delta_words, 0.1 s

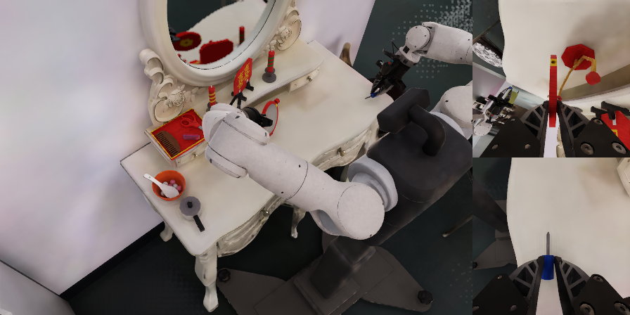R 529 1164 1004, -44 87 -22, -45 0 89, 15. L 87 1059 812, 49 65 58, -86 29 41, 9. Camera 1357, 0 85 52, 100 0 0

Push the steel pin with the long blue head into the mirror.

R right 0 close 15 L right 8 down 3 away 21 tipaway 2 cw 15 tipleft 12 close 9
